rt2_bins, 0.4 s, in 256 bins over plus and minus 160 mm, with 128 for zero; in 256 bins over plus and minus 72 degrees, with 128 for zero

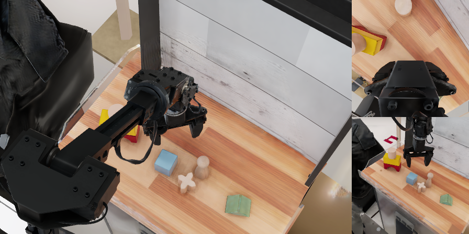R 308 23 65, -1 -2 -100, 72 -70 1, 55. Camera 13 -169 869, 36 23 -90, 54 -84 0

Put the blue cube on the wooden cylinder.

0 106 124 125 128 130 197 0
